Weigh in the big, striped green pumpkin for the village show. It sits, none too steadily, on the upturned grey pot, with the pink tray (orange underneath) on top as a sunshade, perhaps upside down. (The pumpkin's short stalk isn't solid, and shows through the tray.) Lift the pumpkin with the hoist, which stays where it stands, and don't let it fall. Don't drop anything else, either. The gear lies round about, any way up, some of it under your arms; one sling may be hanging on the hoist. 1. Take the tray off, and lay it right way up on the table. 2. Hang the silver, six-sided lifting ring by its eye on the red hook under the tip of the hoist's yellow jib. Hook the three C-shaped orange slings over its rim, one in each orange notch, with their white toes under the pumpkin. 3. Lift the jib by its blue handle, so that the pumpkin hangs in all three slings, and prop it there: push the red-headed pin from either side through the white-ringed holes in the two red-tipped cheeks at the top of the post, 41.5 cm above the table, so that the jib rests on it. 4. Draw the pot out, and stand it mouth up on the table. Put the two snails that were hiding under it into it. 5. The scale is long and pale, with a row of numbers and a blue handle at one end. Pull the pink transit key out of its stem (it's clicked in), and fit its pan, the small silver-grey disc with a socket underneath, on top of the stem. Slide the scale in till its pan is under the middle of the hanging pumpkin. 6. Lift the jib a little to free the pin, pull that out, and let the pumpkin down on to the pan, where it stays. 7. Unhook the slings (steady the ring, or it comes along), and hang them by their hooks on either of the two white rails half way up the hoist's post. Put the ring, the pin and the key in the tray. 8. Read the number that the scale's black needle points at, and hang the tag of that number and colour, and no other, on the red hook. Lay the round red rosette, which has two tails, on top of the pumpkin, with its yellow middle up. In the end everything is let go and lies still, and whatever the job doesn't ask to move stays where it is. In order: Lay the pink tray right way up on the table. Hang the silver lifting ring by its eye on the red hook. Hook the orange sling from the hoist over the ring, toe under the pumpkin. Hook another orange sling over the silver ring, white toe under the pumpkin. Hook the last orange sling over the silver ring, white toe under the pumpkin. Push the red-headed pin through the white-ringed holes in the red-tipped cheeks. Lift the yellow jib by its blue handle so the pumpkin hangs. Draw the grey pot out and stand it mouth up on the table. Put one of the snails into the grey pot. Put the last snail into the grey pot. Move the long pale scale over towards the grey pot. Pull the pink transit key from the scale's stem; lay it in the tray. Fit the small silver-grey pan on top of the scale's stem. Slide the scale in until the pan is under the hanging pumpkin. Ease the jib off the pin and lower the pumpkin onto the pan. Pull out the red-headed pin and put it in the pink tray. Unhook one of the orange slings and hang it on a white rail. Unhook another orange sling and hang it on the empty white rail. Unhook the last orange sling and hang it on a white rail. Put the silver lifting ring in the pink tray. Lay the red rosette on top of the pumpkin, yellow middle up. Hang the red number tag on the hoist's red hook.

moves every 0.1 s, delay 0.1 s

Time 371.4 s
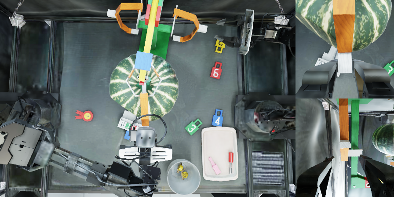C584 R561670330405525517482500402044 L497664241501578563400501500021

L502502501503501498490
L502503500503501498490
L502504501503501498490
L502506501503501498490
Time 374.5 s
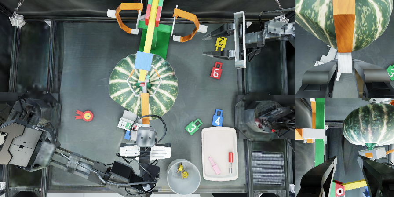C584 R541643304415552503499503400037 L497668243502575566400501501021

R444455455505497501500 L501493497
R442460452503498502500 L501493498
R441468455503500504500 L501494498
R440476460503502505500 L501494497
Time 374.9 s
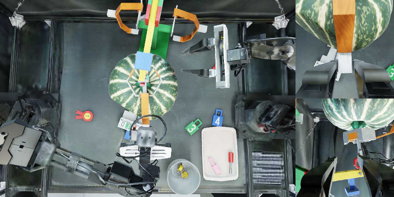C584 R522628287416554502503508400037 L497668243502575566400501501021

R450492476503502504500 L501494498
R460504490503501503500 L500494497
R477506502502502502500 L501494498
R488502504 L501493498
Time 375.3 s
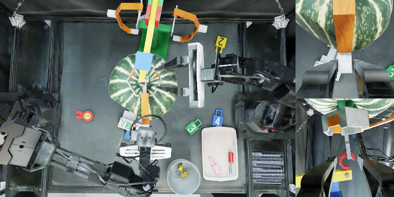C584 R504625276414551504501509400037 L497668243502575566400501501021

R494498503 L501494498
R495499502 L500494497
R496499503 L501493497
R496498502 L501494498
